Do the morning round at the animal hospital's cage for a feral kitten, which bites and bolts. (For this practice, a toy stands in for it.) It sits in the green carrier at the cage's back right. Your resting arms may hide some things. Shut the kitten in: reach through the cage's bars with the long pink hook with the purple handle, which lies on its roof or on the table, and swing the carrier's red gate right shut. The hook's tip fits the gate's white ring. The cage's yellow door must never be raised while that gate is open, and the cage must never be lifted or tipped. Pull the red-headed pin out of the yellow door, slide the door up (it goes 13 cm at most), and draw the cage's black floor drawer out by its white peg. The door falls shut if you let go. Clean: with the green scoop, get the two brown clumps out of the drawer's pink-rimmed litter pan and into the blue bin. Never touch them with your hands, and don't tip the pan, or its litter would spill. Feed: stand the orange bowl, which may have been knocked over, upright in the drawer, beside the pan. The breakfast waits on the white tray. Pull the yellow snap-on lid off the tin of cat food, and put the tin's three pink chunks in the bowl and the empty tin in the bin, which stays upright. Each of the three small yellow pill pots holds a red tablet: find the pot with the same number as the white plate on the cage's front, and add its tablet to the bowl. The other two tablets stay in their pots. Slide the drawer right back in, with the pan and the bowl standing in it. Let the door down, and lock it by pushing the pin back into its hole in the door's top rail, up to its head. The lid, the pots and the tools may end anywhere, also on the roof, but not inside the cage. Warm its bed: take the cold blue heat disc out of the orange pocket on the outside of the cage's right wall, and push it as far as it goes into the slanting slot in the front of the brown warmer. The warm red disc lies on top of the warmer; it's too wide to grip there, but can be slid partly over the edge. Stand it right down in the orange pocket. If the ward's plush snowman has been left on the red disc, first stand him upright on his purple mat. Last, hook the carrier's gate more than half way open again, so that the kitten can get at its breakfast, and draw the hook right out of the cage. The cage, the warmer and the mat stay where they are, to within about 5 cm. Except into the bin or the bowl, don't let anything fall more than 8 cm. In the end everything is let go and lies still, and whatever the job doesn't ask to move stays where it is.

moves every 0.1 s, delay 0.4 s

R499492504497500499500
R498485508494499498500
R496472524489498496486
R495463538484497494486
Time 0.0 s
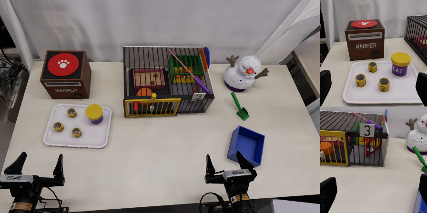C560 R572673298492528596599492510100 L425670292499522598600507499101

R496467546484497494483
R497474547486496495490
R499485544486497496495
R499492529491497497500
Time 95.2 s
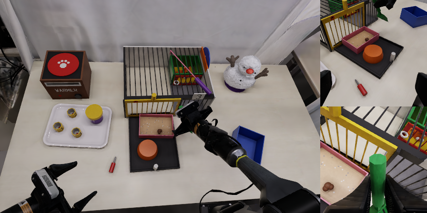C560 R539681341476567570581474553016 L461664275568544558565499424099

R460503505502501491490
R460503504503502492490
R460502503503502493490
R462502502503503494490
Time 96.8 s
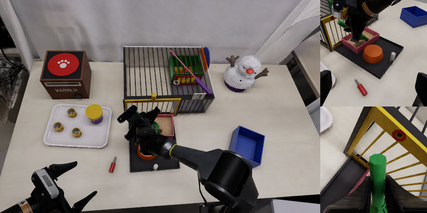C560 R498692341489570570571456555016 L461664275568544558565499424099

R497492501503502499490
R499491501503501499490
R499491502503501500490
R499491502503501500490
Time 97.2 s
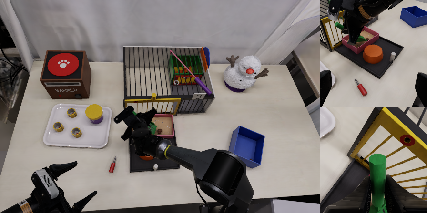C560 R495693341490570570572456554016 L461664275568544558565499424099

R499491502503501499490
R499492502
R499494502
R499496501
R500497501
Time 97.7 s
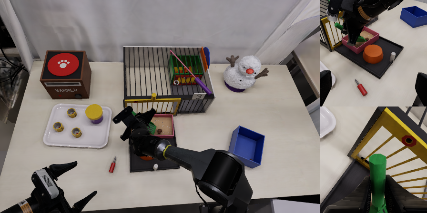C560 R495693341491570571572455553016 L461664275568544558565499424099

hold
hold
hold
R500506500
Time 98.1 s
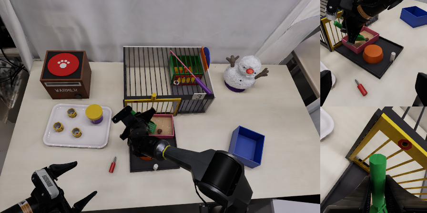C560 R495691341492569572571453552016 L461664275568544558565499424099

R500513500
R500519500
R500526499
R500527497
R500525496
R507521495498496497490
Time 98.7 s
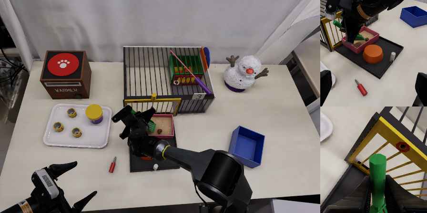C560 R494691342492567574572453551016 L461664275568544558565499424099

R513518494498494495490
R517516493497492493490
R518513493497492493490
R520510494497492493490
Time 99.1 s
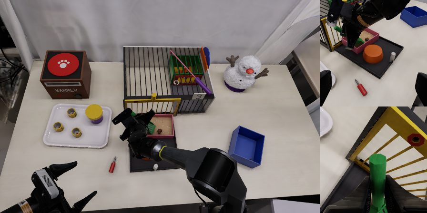C560 R494697342492567574572453551016 L461664275568544558565499424099

R521511494497492492490
R521511494497492492490
R521511494497492492490
R520510494497494494490
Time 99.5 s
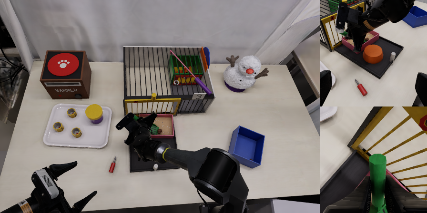C560 R498700340490568572565449557016 L461664275568544558565499424099

R519509495497495495490
R517507496498497497490
R515506497498498498490
R514506498
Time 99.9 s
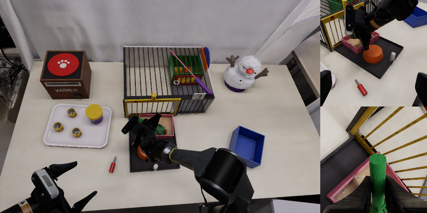C560 R503702339490570571557446562016 L461664275568544558565499424099

R514505498
R514505498
R514505497
R511505497
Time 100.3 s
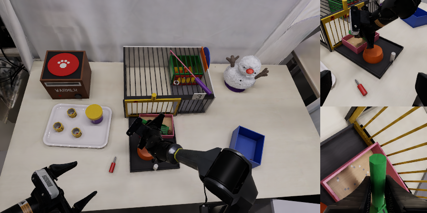C560 R507703338489571570551444565016 L461664275568544558565499424099

R509505497
R503507497498501494490
R499508496498500488490
R498510497497501483490
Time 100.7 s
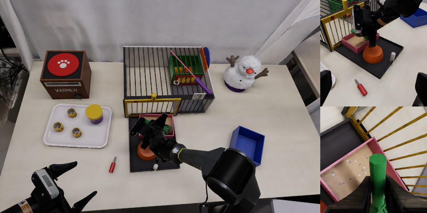C560 R510703339489571570551444565016 L461664275568544558565499424099

R498511498496501481490
R498511499496502481490
R498511498496502481490
R495508497497501485490
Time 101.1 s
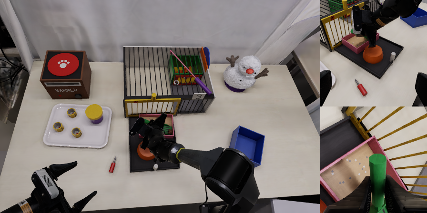C560 R509703338493571570548441565016 L461664275568544558565499424099

R493505497497501489490
R496503497498501494490
R494501497498501491490
R493499497498500487490
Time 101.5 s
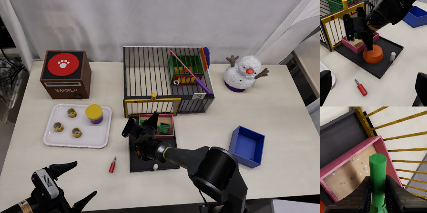C560 R507705339507572569536434566016 L461664275568544558565499424099

R493497497496500482490
R495496497495501479490
R500499497496502484490
R503503496496501490490
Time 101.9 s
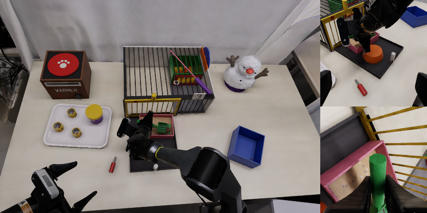C560 R504704339514571569531431565016 L461664275568544558565499424099

R504506496497501495490
R503506497498501498490
R503506497
R502506497
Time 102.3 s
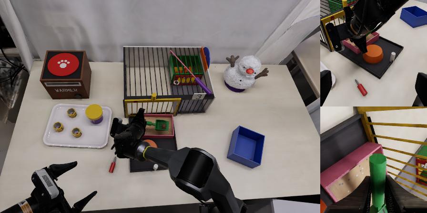C560 R501701339526569568518428567016 L461664275568544558565499424099

R502505498
R502504498
R501502499
hold
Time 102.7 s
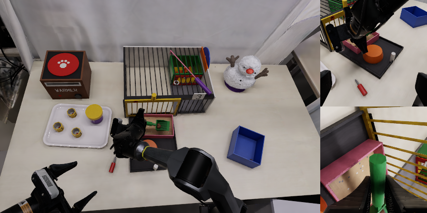C560 R502701339528569567517428567016 L461664275568544558565499424099

hold
hold
hold
R509499501499501500490
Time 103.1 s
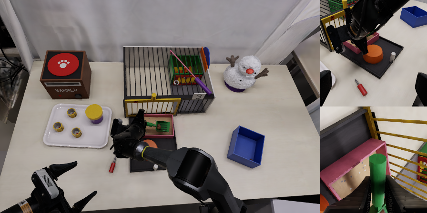C560 R502702338528569566517428568016 L461664275568544558565499424099

R518499502499503501490
R531497504498506501490
R539493507499508502490
R537492508499508502490
R537492507500508503490
R539492506500508503490
R536493506500508503490
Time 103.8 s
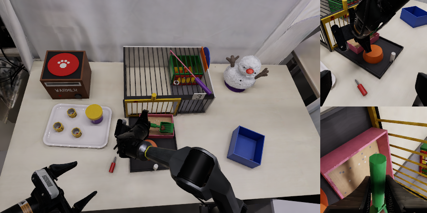C560 R508703338532570564518429569016 L461664275568544558565499424099

R538492506500508503490
R540492505500509504490
R536493504501508504490
R538493504501508504490
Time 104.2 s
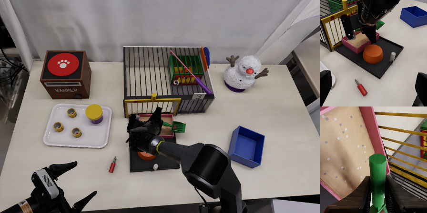C560 R521701340537571560524430567016 L461664275568544558565499424099

R539494503501509504490
R536493504501508504490
R538493503502508505490
R540493503503508505490
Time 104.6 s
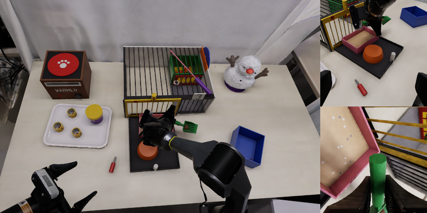C560 R532699341541572556531431566016 L461664275568544558565499424099

R537494502503508505490
R538493502503508505490
R539492502503509505490
R536492502503508505490
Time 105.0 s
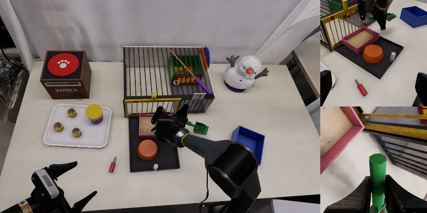C560 R546697342545573551540432562016 L461664275568544558565499424099

R538492501504508505490
R540492500505508506490
R536493500505508505490
R537492500506508505490
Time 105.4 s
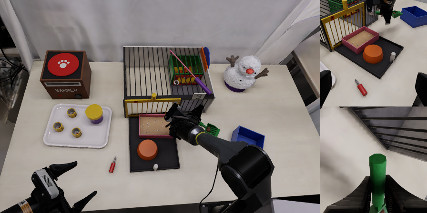C560 R558696342547574547549433556016 L461664275568544558565499424099

R539491500507509506490
R536491500507508506490
R537490499507508506490
R538489498508508505490
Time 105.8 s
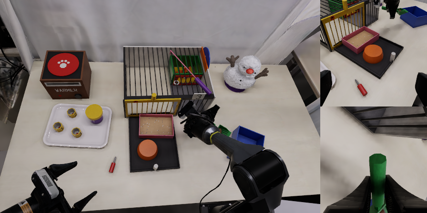C560 R571694341549575545557434549016 L461664275568544558565499424099

R535490498507507505490
R536487497509507505490
R537485496511507506490
R532486496510506505490
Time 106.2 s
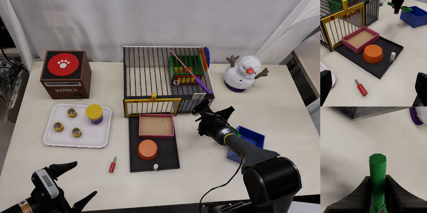C560 R583692341549575544565435539016 L461664275568544558565499424099

R520484496513502509490
R509482495517498513490
R504481494521496516490
R503481494522495516490
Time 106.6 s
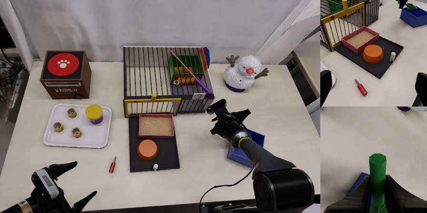C560 R596688339549574545572436527016 L461664275568544558565499424099

R504482492522496516490
R505483491522497516490
R506485491522498517490
R506486491522499517490
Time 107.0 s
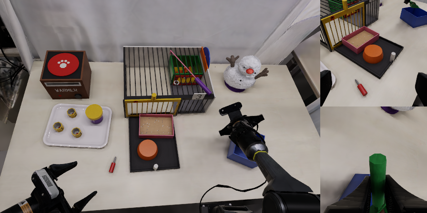C560 R601684336540572556580443516016 L461664275568544558565499424099

R508488491522500517490
R510489490523501516490
R510489491522502516490
R509490493519502514490
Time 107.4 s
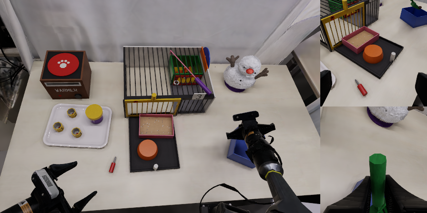C560 R604680333529566570589454506016 L461664275568544558565499424099

R508491495516501512490
R506495496512501510490
R504497497510501509490
R504497497509501508490
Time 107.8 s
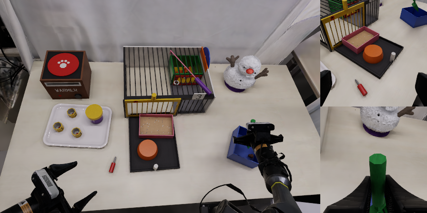C560 R609678328519553583596474494016 L461664275568544558565499424099

R504498497509501508490
R505497496509501508490
R502497498508501506490
R500496499506500504490
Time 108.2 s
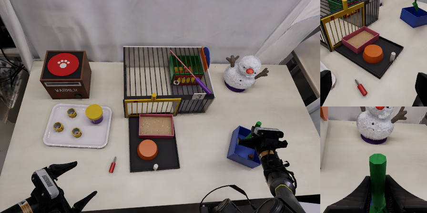C560 R612678327517546587598485489016 L461664275568544558565499424099

R498496501504499502490
R500495501503500502490
R499496501503499501490
R499496501503499501490
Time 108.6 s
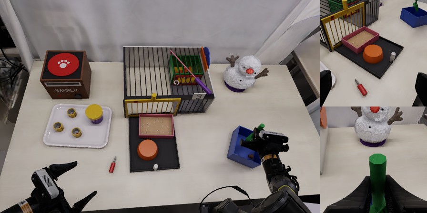C560 R613678325515542590599493486016 L461664275568544558565499424099

R499496501
R499498501
hold
hold
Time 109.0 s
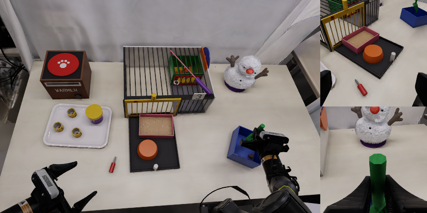C560 R613678325515540590599494486016 L461664275568544558565499424099

hold
hold
R500486500 L505499507498498502500
R500472500 L510499515496497504500
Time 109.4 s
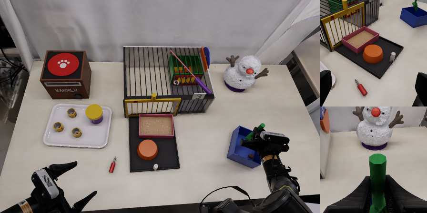C560 R613677326514539591599495487016 L461664275568544558565499424099

R508472510497500496490 L520501523493495506500
R517479521495500491490 L527501528491493506500
R522487528493500487490 L531503530490492507500
R521495531491499487490 L534506528490491506500
R520500531490499487490 L536510526490491506500
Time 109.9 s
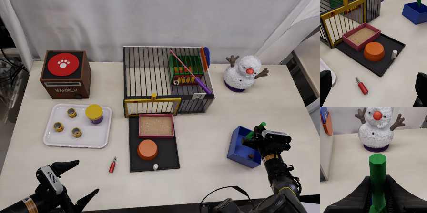C560 R613673326513539591599496488016 L463665277566549558567499425099

R519503532490499487490 L537513524489491505500
R514502522493500490490 L526509516492494503500
R511506521492500491490 L525512514493494503500
R510508524492500492490 L527517514492493504500
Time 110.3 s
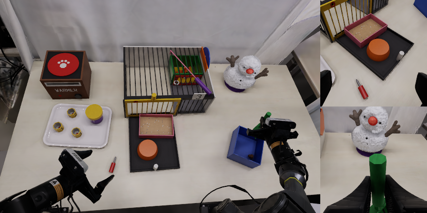C560 R618669334516544589598484490016 L472667287556561556573496431099

R510511528490500490490 L532521517491491505500
R509508522492500492490 L525517514493493504500
R507510520492500492490 L523519513494491504500
R506513521491500492490 L523523514493490505500
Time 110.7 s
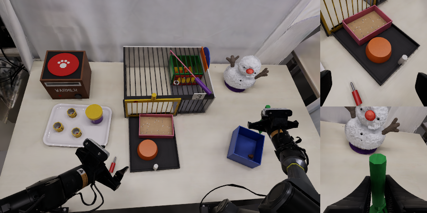C560 R622672342519550585596473494016 L481672293548570553578493438099

R505517524489500490490 L526529515492487506500
R504512518492500492490 L519523512494490505500
R504513517492501492490 L517524511495489505500
R503515518491501492490 L518528513496488506500
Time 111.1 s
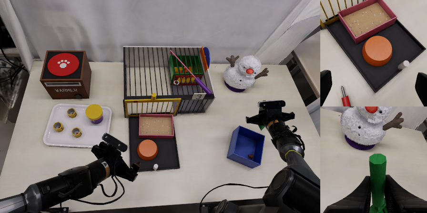C560 R624677350522556580594465499016 L490679297540577550583492445099

R502519520489500491490 L521533515496485506500
R502514515492500493490 L514525511497489505500
R501515514491501492490 L513525511498488505500
R501516514490501491490 L514528512499486506500
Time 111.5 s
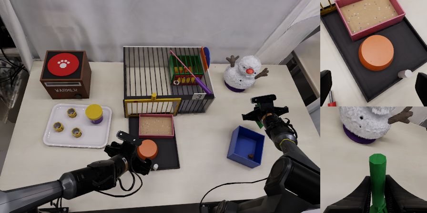C560 R624683356526562574591458504016 L497688301531582548589493456099

R500520516489501490490 L517534513500483506500
R501524517487502488490 L510524509500488505500
R502523517487503487490 L503512506501493503500
R502516513490503488490 L498502504501497502500
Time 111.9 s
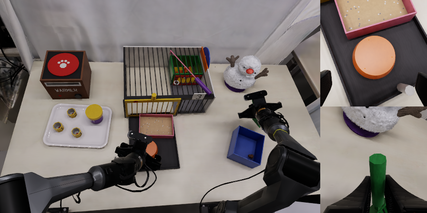C560 R624690361530568567587452510016 L504697305521586547594495468099

R503513508493504491490 L497499503
R504511505496503494490 L497499502
R504509504498503495490 L497500502
R503507504498502496490 L498500502
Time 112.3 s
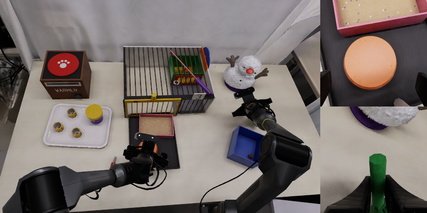C560 R623698366536573559582446517016 L508705307512587548598498478099

R503504504499502496490
R502501504500502496490
R503500503500502496490
R503500503501502497490
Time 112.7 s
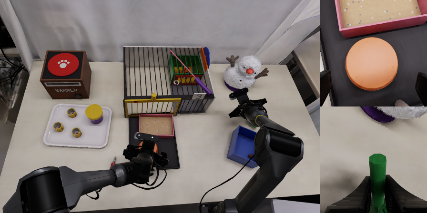C560 R623706367541575552579442520016 L507705308511586549598499479099

R503501503501501497490
R503499503501501497490
R502498502501501497490
R501498501
